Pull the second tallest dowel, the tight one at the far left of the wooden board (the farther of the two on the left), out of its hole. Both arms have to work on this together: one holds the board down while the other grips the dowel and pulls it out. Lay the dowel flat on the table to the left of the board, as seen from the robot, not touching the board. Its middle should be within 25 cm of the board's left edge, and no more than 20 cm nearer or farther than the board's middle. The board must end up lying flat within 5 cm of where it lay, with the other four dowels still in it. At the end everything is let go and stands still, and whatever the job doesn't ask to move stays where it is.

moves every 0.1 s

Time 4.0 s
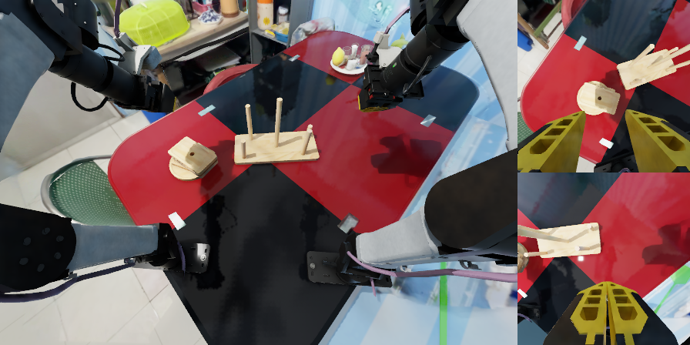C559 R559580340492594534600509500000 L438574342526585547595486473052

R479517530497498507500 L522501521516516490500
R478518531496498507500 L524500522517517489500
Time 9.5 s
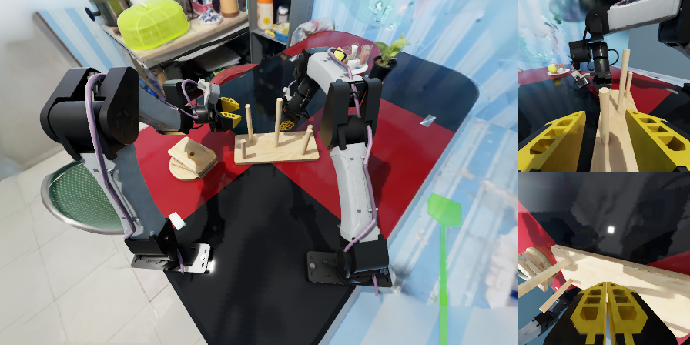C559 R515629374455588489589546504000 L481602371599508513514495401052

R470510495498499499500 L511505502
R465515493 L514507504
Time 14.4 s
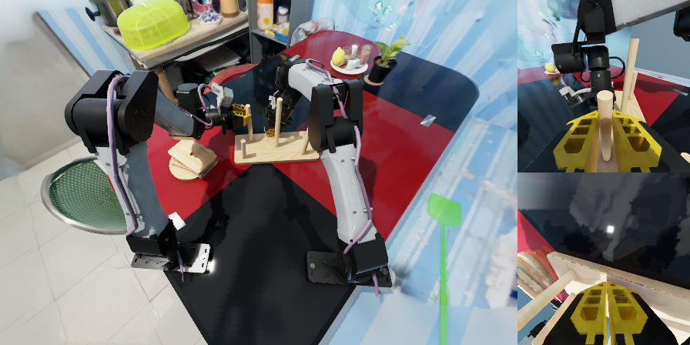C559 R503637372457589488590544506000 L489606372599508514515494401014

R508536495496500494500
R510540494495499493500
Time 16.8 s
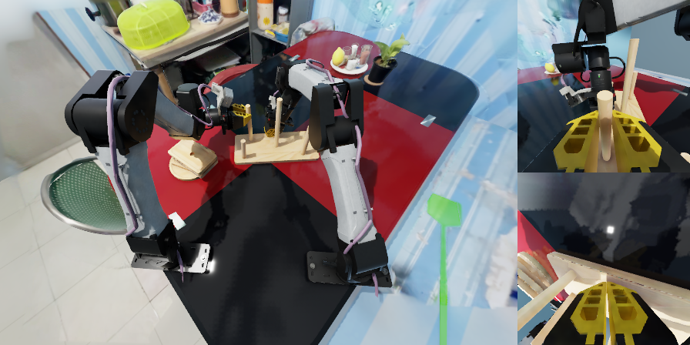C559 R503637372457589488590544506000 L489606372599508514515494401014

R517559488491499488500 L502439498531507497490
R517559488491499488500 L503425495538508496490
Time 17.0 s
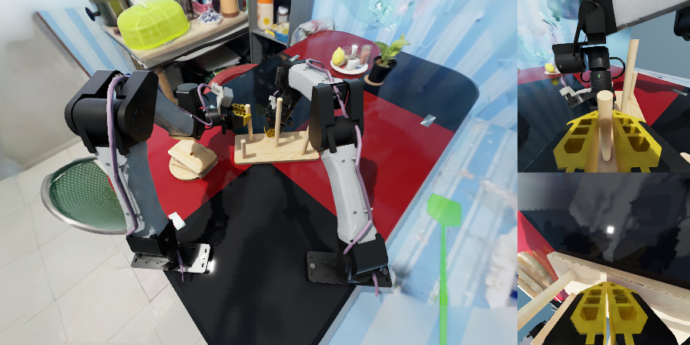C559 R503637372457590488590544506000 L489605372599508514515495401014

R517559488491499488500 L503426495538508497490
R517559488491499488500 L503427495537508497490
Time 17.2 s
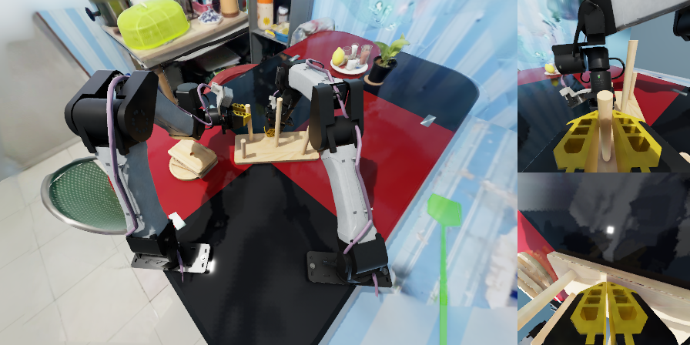C559 R503637372457590489590544506000 L489605372599508514514495401014

R517559488491499488500 L503428495537508497490
R517559488491499488500 L503428496536508497490
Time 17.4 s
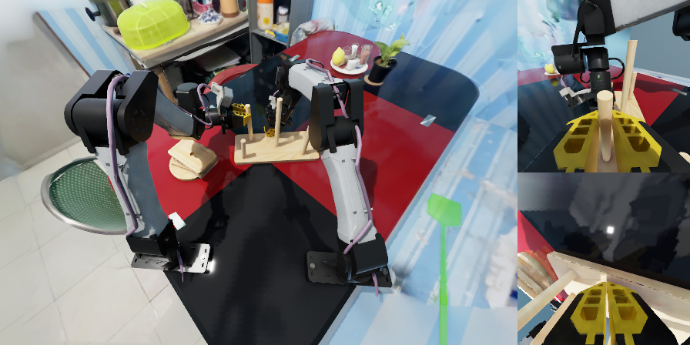C559 R503637372457590489590544506000 L489605372599508514514495401014

R517559488491499488500 L503428496536508497490
R517559488491499488500 L503428496536508497490
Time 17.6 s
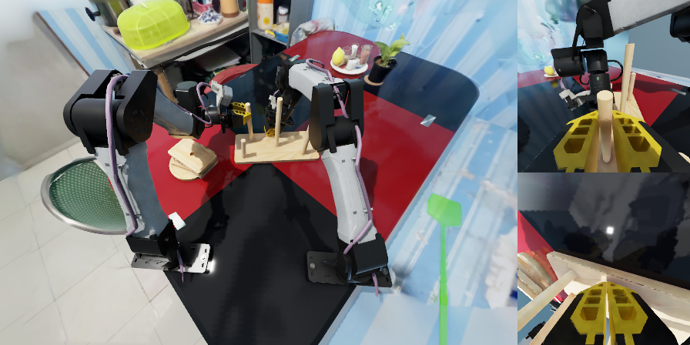C559 R504637372457590489590543506000 L489599372599505511511504401014

R517559487490499488500 L502418493543508496490
R517559486490499488500 L501455493526503498490
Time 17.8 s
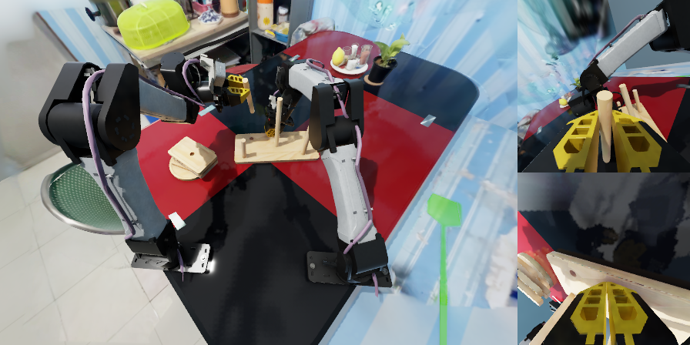C559 R504637372457590489590543506000 L490577370600499505505537407014

R517559486490499488500 L500505497504500499490
R517559486490499488500 L500533505489497500490
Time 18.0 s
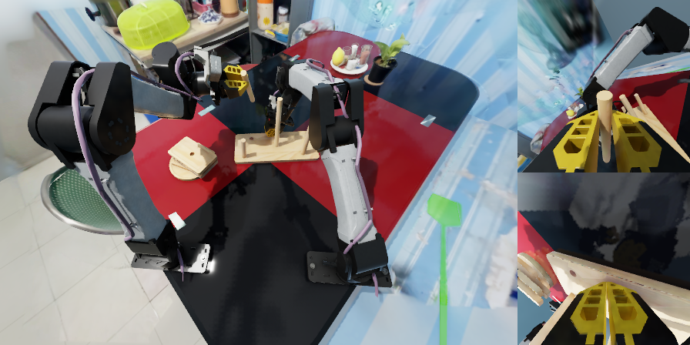C559 R504637372457590489590543506000 L490572368600498502502547412014

R517559487490499488500 L500538509484496500490
R517559487490499488500 L500539511482495500490
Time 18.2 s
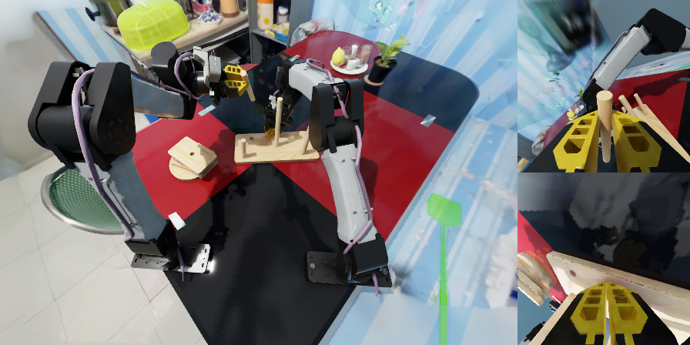C559 R504637372457590489590543506000 L490572367600498501501549413014

R516559487490499488500 L500539512482494500490
R517559486490499488500 L500537511482494500490
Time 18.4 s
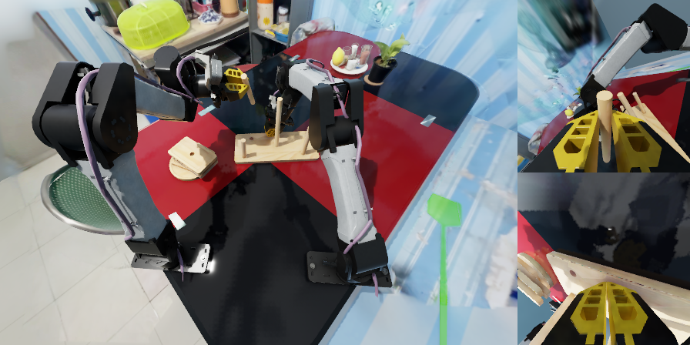C559 R504637372457590489590543506000 L490576368600499502502544410014

R517559487490499488500 L500529509485495500490
R516559487490499488500 L500516507491496500490
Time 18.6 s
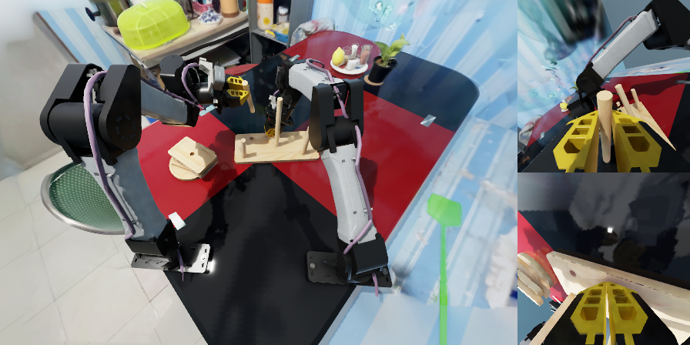C559 R504637372457590489590543506000 L490581369600499505505536407014

R517559486490499488500 L500504504496498500490
R517559486490499488500
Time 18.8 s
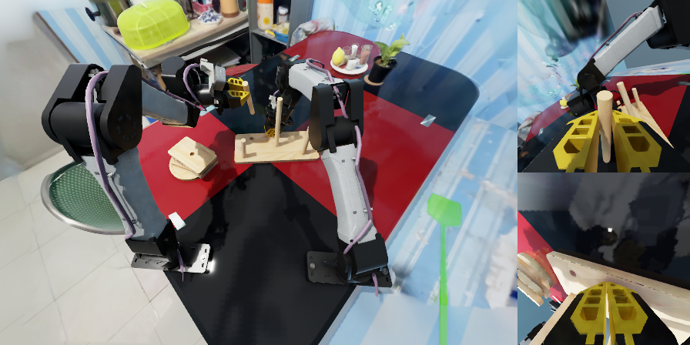C559 R504637372457590489590543506000 L490582370600499506506533406014

R517559487490499488500
R517559486490499488500 L500498499
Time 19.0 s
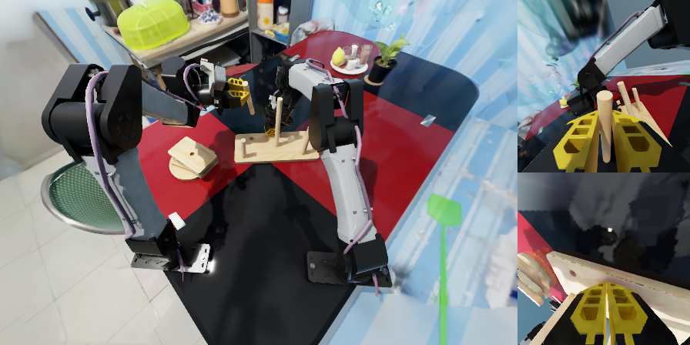C559 R504637372457590489590543506000 L490582370600500507507533406014

R517559486490499488500 L500498499
R517559486490499488500 L500498499
R516559486490499488500 L501498499
R517559487490499488500 L501498499
R517559486490499488500 L501498499
R517559486490499488500 L500498499
R517559487490499488500 L500498499
R517559487490499488500
R517559487491499488500
R517559486491499488500
R516559486490499488500
R517559486490499488500
R513545490493499491500 L495498503499495502490
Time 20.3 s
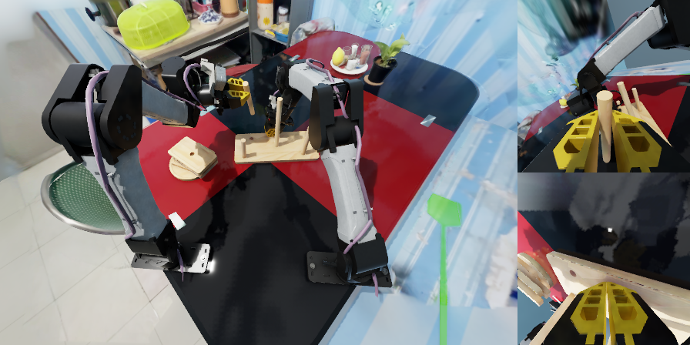C559 R504637372457590489590543506000 L490582370600500507506533406014

R509531493495500494500 L489499506496490505490
R509531493495500494500 L489498505496491505490
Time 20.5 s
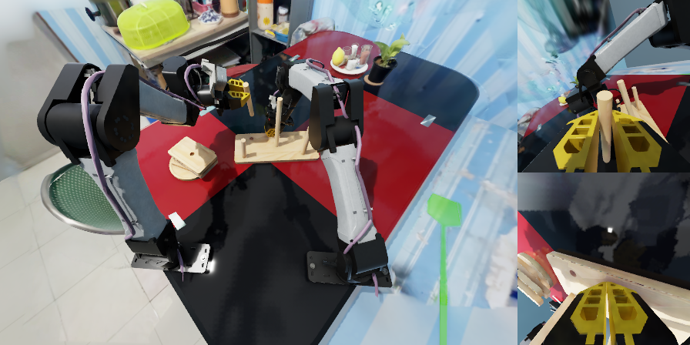C559 R504637372457590489590543506000 L489583370600502509508531405014

R505517497497500496500 L486498507495487508490
R501503500500500499500 L480503511493484511490
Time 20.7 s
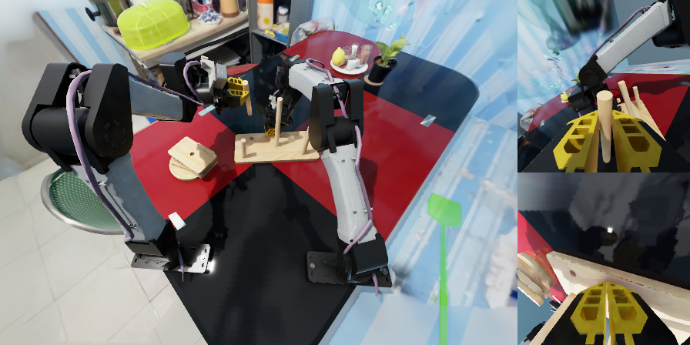C559 R504637372457590489590543506000 L488582371599505513511529405014

R501503500 L481505511493485510490
R506497501501500498500 L479507511493485512490
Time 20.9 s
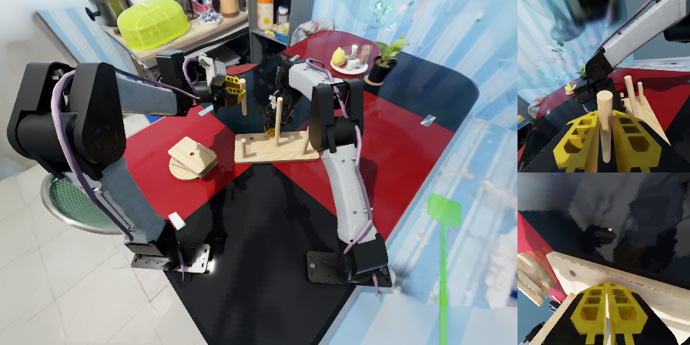C559 R504637372458590489590543506000 L486582372597511520516527405014

R512490503502500498500 L478511511491484515490
R523482505504501497500 L476515513490484518490
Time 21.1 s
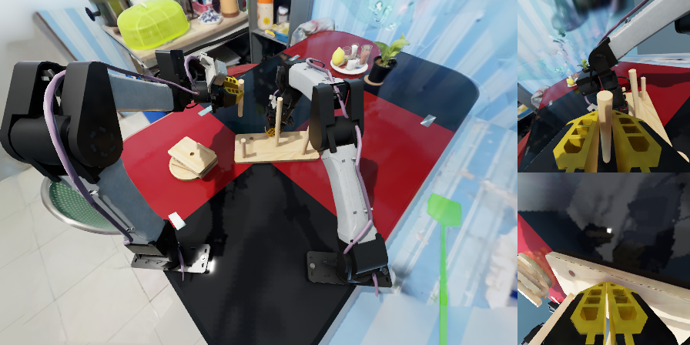C559 R505636373459591490591542507000 L484584374595518526521524405014

R530474506506501497500 L473515513490483521490
R539470505507501497500 L472519511489485523490
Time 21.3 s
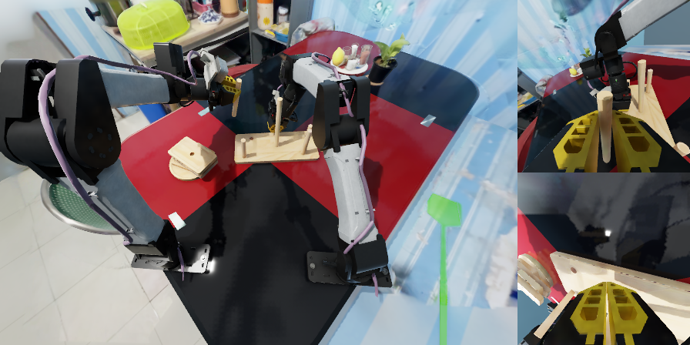C559 R509631375459591495591541507000 L481586377591528531526523406014

R543472501507501497500 L472524508488486524490
R541476495505500497500 L471528507488488524490
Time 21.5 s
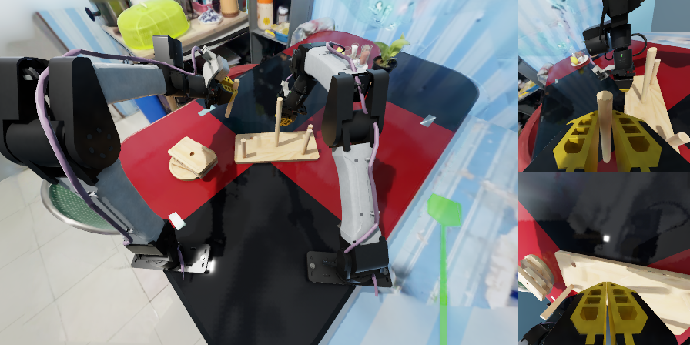C559 R516625376460592500592540507000 L478587379585539536529522407014

R537479493504499497500 L470533506488489525490
R532478492505499497500 L470539506486490526490
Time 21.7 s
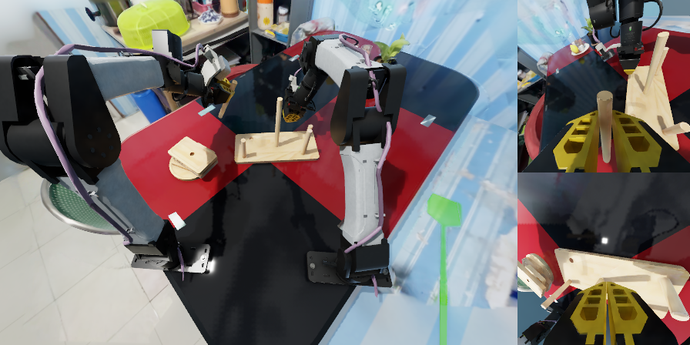C559 R521620376461592504592538507000 L475589380578550538531523408014

R530475489505499497500 L469545507485491526490
R525477488504498497500 L469549505484493526490
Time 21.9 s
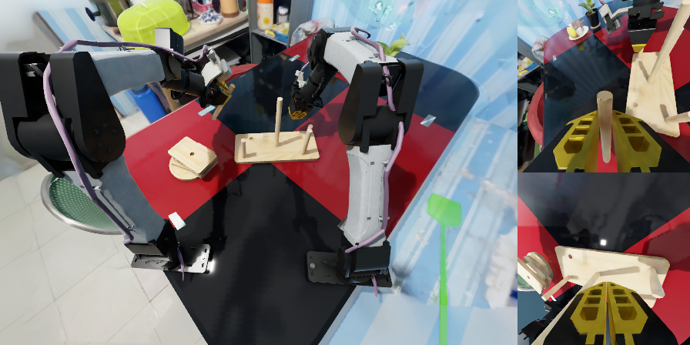C559 R526615375463592507593537507000 L472594383570561538532521408014

R520479491504498497500 L470550502484494526490
R512491492501498498500 L471549499484496527490
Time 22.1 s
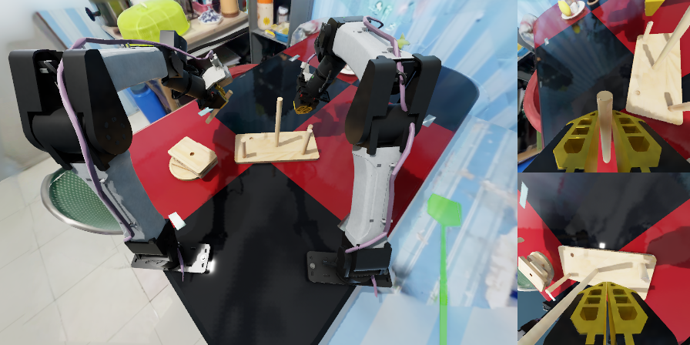C559 R529610375464592512593536509000 L468600384560571536532519407014

R507503492498498498500 L472548498485498527490
R504509493496498499500 L472547496485500526490
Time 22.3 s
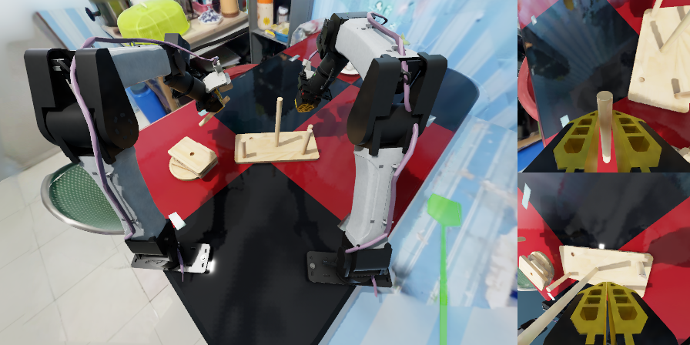C559 R529608374464593512593535509000 L464606385550580532531518407014

R503511494496498499500 L474548494484501526490
R503510495497498499500 L476548491483503526490
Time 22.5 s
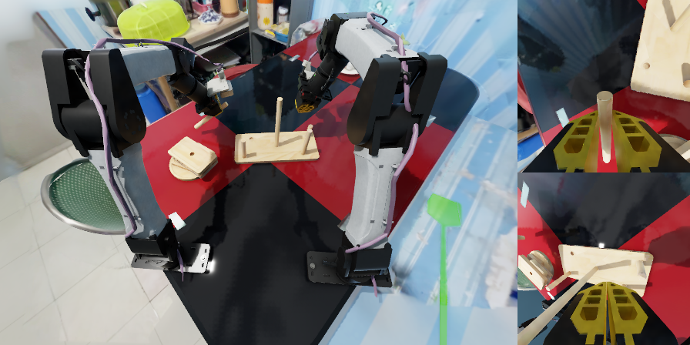C559 R529609374464593511593535509000 L461612386540587527529516406014

R503510496497498499500 L476548490483503525490
R502510496497499500500 L477545487483504524490
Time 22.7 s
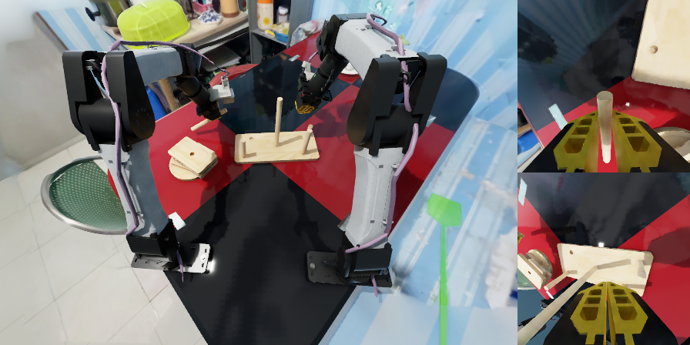C559 R529609373465593511593535510000 L459619386530593521525513404014

R502508497 L478541486484504522490
R501507498 L481533486486504518490
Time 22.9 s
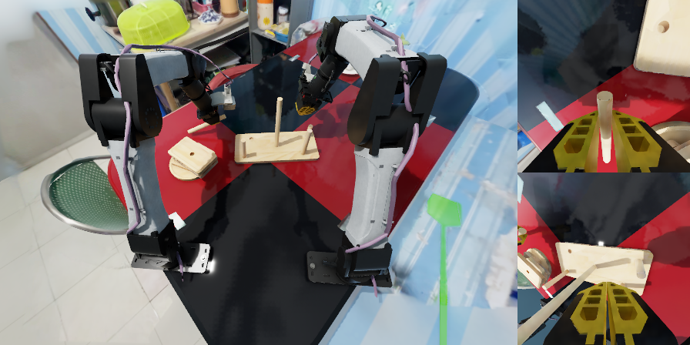C559 R530610372465593509593535510000 L457624386521597515523510403014

R500504500 L484528486487504516490
R499502501 L486524486488504513490
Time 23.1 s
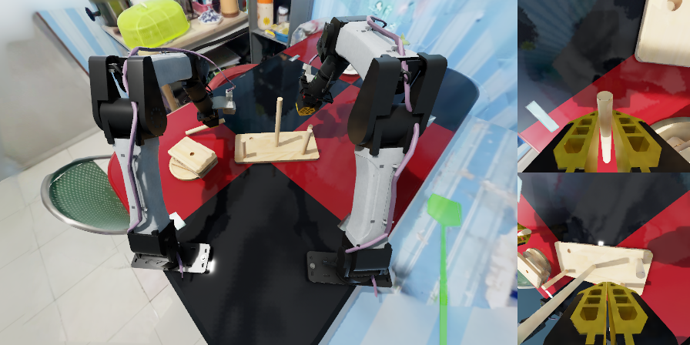C559 R530610372465593509593535510000 L455627385514598510520507402014

R499502501 L488521487489504511490
R499502501 L490520487490504510490
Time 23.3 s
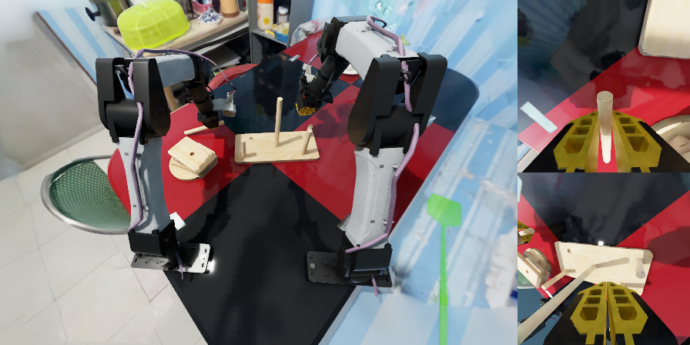C559 R530610372465593509593535510000 L454630385510599508518506402014

R499502501 L492517487491503508490
R499502501 L493516488491503508490
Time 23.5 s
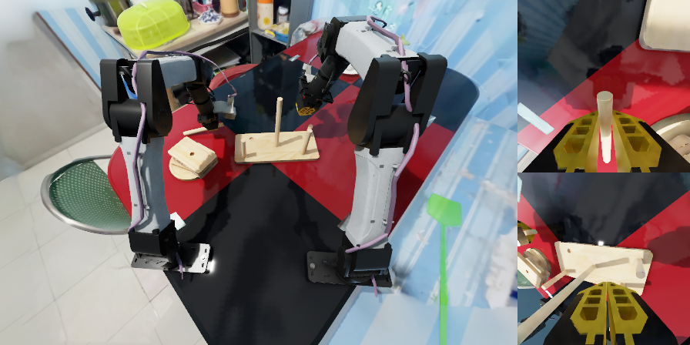C559 R530610372465593509593535510000 L453631385506600506517505402014

R499502501 L493515488491503507490
R499502501 L493516489491502507490
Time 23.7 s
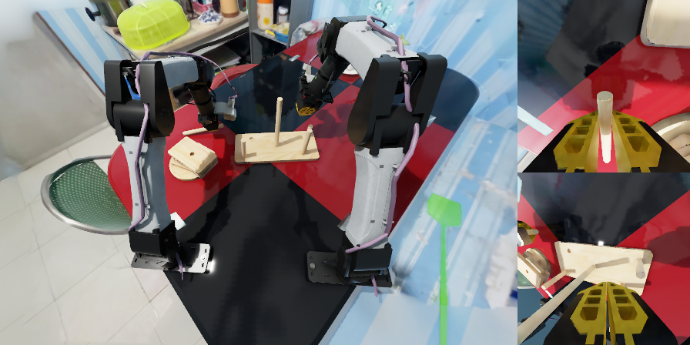C559 R530611372465593509593535510000 L453632385504600505516504401014

R499502501 L494515488491502506490
L495513488492502505490
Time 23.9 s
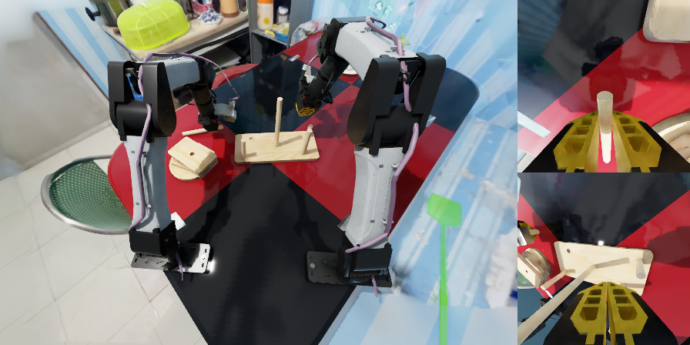C559 R530611372465593508593535509000 L452634385502600503515503401014

L496510488493501503490
L497508489494501502490
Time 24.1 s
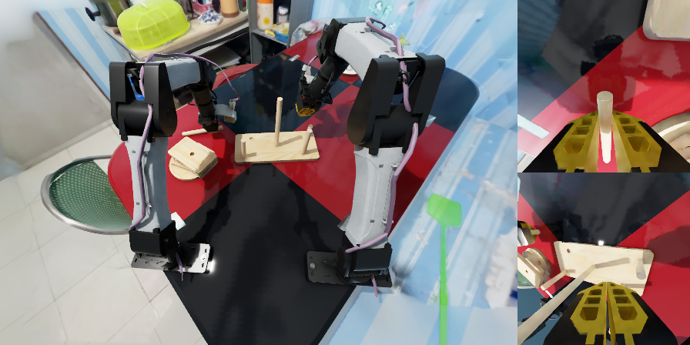C559 R530611372464593508593535509000 L452634384501600502515502401014

L497508489494501502490
L497508489494501502490
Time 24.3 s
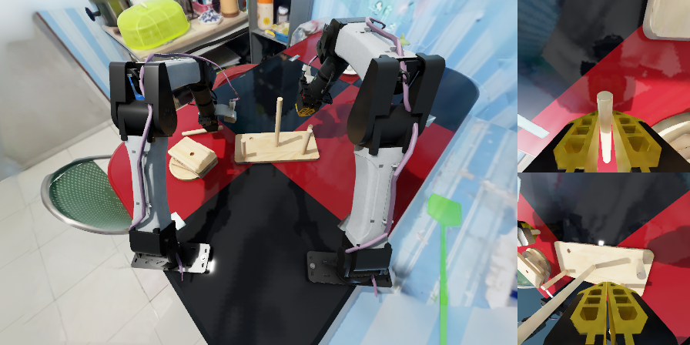C559 R530611372464593508593535509000 L452634384501600502514502401014

L497508489494501502490
L498508491495500502490
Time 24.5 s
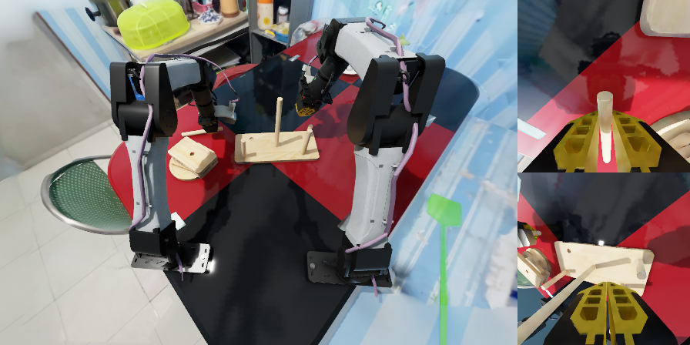C559 R530611372464593508593535509000 L451635383499600500514500401014

L498506493496500501490
L500505495
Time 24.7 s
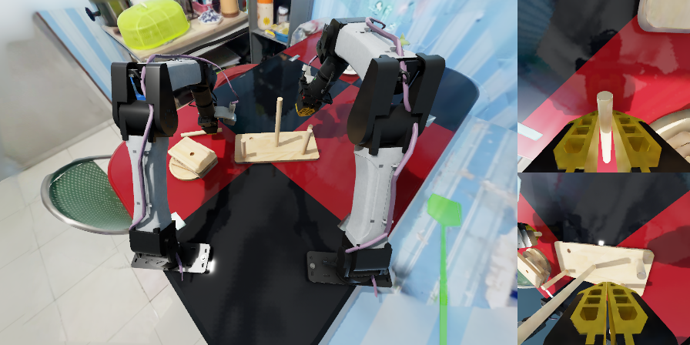C559 R530611372464593508593535509000 L451635383498600499514499401014

L501504497
L501503498
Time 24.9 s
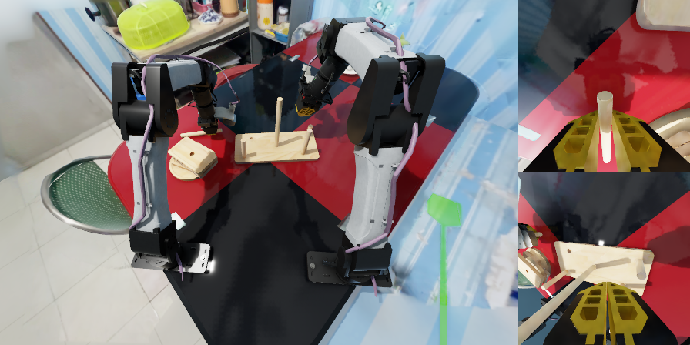C559 R530611372464593508593535509000 L451635382497600498513499401014

L501502499
L502502499
L502502499
L502502499
L501502499
L501502499
L502502499
L502502499
L502502499
L501502499
L502502499
L502502499
L502501499
L501501499
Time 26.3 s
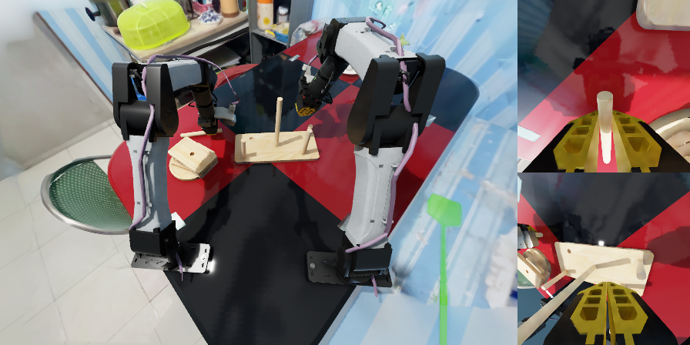C559 R530611372464593509593535510000 L451636382497600498513498401014

L502501499500500499533
L502501499500500499533
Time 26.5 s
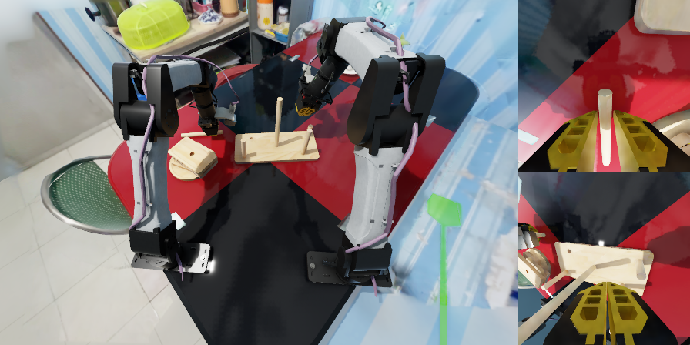C559 R530611372464593509593535510000 L452636382500600496513496401033

L500500499500500500525
L495495503502500503500
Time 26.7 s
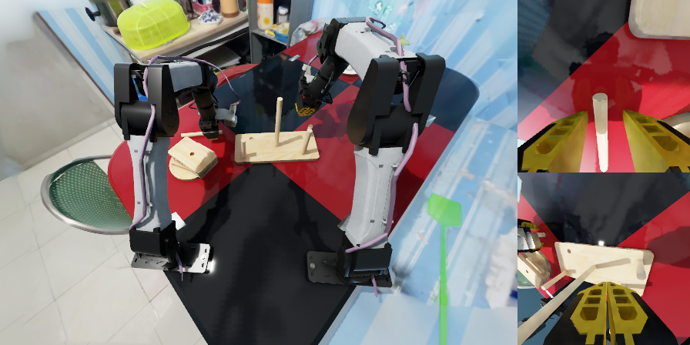C559 R530611372464593509593535510000 L452637381501600495513495401046

L495489503503500500500
L495482503503500498500
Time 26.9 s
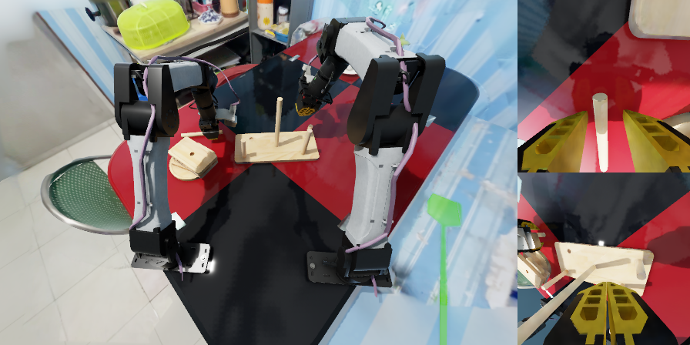C559 R530611372464593509593535510000 L452637381502600495514495401046

L494464503503500492500
L492447502504500487500
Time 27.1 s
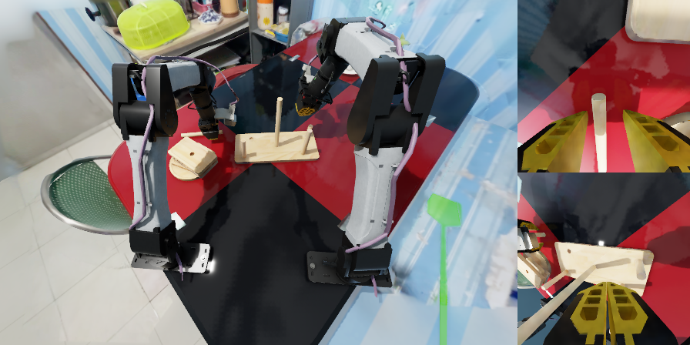C559 R530611372464593509593535510000 L453636380507600493514492401046

L487438503506501487500
L483435505508501489500
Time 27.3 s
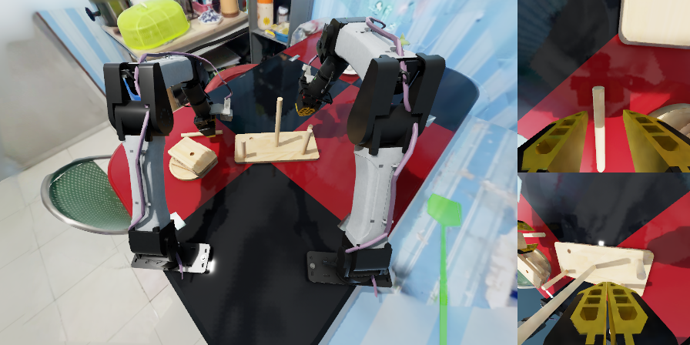C559 R530611372464593509593535510000 L451632380516598492515490402046

L486444504508502494500
L492454504508503498500
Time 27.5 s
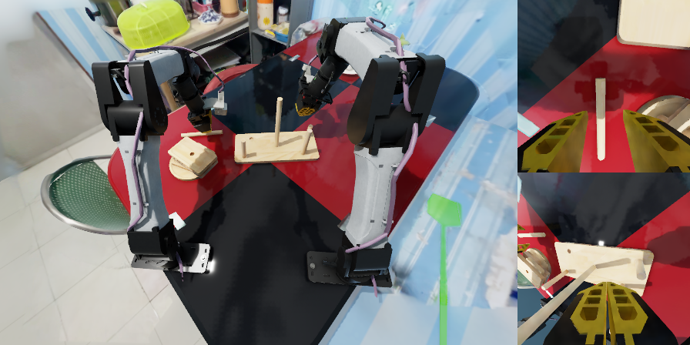C559 R530611372464593509593535510000 L449627381522597493515490402046

L496465503507503502500
L495469503507502503500
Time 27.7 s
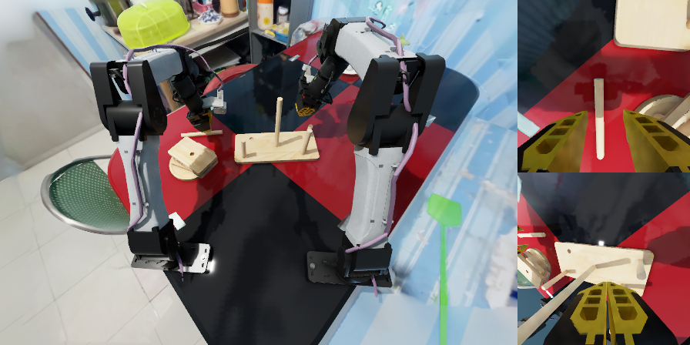C559 R530611372464593509593535510000 L450626380523597492515489402046

L494469505508502504500
L493470506509502504500
